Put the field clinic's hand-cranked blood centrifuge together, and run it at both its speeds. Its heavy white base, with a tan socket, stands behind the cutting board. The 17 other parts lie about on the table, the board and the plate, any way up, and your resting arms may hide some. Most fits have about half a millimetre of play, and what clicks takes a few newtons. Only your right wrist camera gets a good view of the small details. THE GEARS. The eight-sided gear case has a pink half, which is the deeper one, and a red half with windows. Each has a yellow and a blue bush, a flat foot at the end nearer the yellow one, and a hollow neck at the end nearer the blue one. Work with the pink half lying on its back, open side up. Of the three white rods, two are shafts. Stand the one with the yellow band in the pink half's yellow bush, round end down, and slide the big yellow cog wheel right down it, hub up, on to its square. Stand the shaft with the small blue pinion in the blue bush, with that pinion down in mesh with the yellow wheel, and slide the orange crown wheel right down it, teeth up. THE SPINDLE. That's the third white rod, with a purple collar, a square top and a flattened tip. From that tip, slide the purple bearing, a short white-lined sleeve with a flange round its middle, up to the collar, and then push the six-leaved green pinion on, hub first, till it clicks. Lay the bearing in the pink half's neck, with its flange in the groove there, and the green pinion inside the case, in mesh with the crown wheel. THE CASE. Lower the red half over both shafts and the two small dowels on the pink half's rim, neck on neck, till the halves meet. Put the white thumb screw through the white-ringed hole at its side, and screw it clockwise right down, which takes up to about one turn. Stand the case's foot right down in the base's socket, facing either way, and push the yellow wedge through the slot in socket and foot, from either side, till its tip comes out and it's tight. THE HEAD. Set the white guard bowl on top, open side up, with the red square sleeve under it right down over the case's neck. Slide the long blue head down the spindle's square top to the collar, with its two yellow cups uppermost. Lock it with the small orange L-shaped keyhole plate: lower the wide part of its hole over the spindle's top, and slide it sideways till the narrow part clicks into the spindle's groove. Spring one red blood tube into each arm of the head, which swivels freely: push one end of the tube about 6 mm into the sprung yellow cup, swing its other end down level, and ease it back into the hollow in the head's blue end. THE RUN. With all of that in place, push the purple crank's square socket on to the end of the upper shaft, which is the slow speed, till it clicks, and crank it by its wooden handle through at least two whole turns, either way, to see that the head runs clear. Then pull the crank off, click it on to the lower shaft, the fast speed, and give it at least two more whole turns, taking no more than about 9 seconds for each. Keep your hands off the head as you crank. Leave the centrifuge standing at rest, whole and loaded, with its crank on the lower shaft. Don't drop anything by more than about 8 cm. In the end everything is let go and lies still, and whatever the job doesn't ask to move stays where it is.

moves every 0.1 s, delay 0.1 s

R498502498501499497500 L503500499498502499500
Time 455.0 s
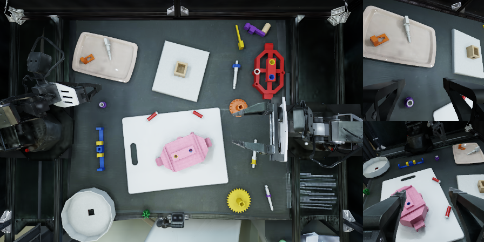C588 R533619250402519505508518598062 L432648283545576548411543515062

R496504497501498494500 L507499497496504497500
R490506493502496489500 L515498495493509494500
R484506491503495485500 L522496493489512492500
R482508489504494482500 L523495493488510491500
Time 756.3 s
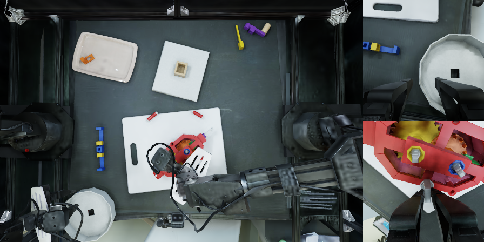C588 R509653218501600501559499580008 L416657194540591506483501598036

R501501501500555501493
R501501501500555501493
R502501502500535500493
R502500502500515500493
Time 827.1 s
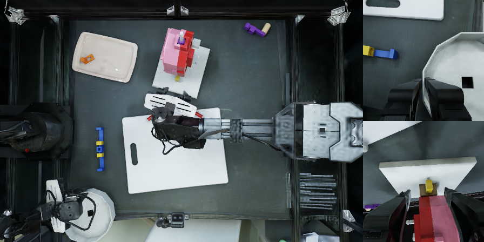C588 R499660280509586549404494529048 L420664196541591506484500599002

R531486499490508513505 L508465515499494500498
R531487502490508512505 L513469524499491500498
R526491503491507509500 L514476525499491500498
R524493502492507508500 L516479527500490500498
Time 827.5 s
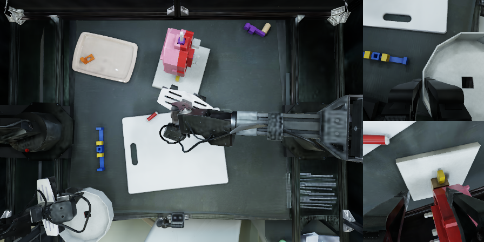C588 R506653279498592540408483536052 L423654201541591508479500598002

R524493502492507507500 L517481530500490500498
R524493502492507508500 L518480534500489500498
R520497504494505505500 L513486525499492500498
R519497504494505505500 L514486524499492500498
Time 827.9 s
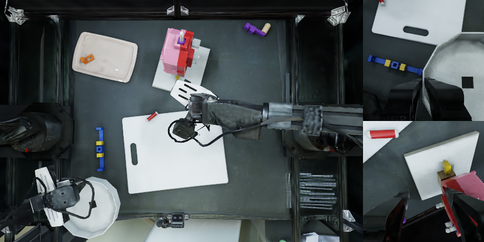C588 R512648279489594532413475544052 L428647211540591513469500595002

R521495504493505506500 L515484527500492500498
R523492505492506507500 L519481533500489500498
R518496505494505505500 L514486525500491500498
R518497505494505505505 L514486525500491500498
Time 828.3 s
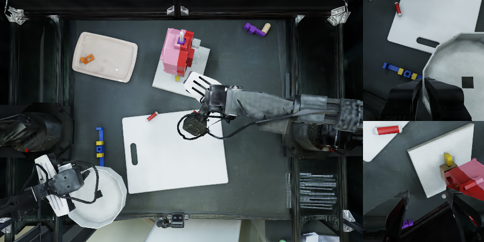C588 R518642280480595525420470551052 L433641222538591517459500591002

R519495504493505506505 L515484527500492500498
R521492505492506507500 L518481533500490500498
R517497505493505505500 L514485525499491500498
R516497505493505505500 L514485525499491500498
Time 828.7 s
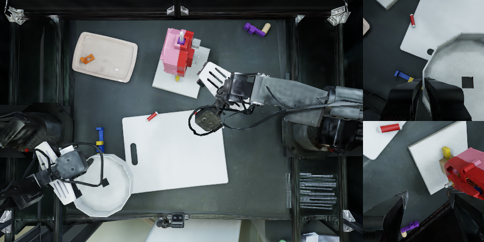C588 R523637280473594520425466556056 L437636230536591520452500588002

R517497505492505505500 L515483527500491500498
R519493507491507507500 L518481532500490499498
R515498506493506505500 L514486524499492499498
R514498506493506505500 L514485525499492500498
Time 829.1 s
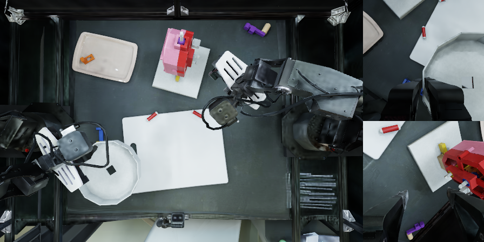C588 R528630282463592515432462563056 L443630241534591524443500582002

R514497506492505505500 L516483527500492500498
R515494508490506507500 L519481532500490500498
R513499507492505504500 L514487525500491500498
R512500506491506504500 L514487525499492500498
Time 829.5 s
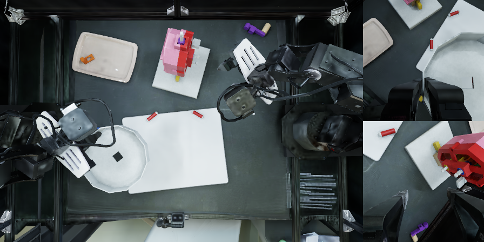C588 R531625284455589511438461568056 L447625249533591527437500577002

R511498506490506505500 L516484527499492500498
R513495509490506507500 L519481533500490500498
R510500508492505505500 L514485525500492499498
R509500507491505505506 L514486524500492499498
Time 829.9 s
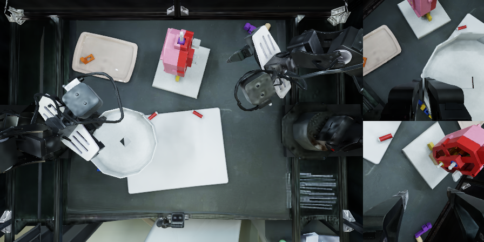C588 R535619286447585507445460573056 L452620258530591530430500571002

R508500507489506506506 L516484527499491500498
R509497510489507507500 L519481533499490500498
R507501509491506505500 L514485526499492499498
R505501508490505505500 L514485525500492499498
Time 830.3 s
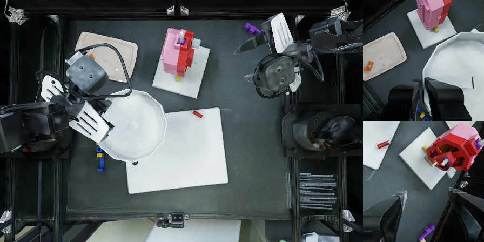C588 R538614288439579504453460579061 L457614268527591532423500564002

R504501508489505506500 L516483527500492499498
R505498512488506508500 L518480533500490499498
R504501510490505506500 L513485526500492499498
R502501510490506506500 L513485526500493499498
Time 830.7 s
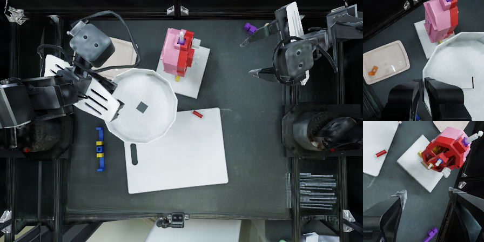C588 R539610291432573501461462584061 L462609277524591535417500557002

R501500510490506507500 L516482528500492499498
R501499512488506508500 L518479534499490499498
R501503511490505506500 L513484526499492499498
R500504511490505506500 L512484526500493499498
